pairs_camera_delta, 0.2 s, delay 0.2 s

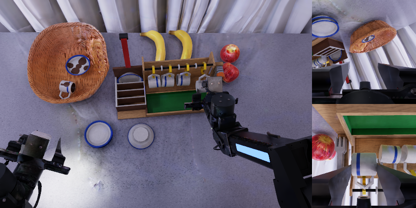R 170 -45 795, -9 -59 80, -100 7 -5, 44. L -294 94 615, 2 -62 79, -90 -35 -25, 60. Camera 804, 1 -40 -92

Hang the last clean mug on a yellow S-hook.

R: position x=-2 y=-18 z=+20 rotation rx=+0.1 ry=-0.1 rz=+0.1 grip=-44 | L: position x=+0 y=+0 z=+0 rotation rx=+0.0 ry=-0.1 rz=+0.0 grip=+1
